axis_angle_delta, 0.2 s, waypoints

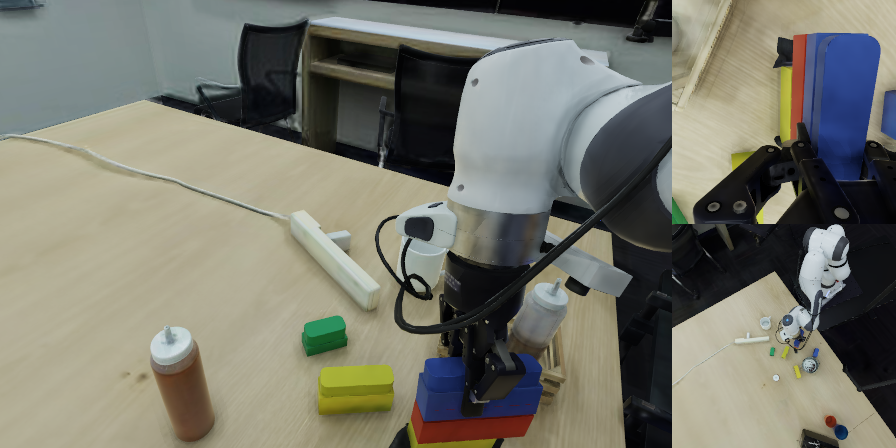R 381 318 101, -19 19 -96, -67 69 27, 32. Camera 356 611 485, 49 -67 -57, -78 -62 5

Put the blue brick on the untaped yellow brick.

position: -0.5 0.5 0.1; rotation: -0.72 -0.70 0.00 12.0; gripper: 0.0
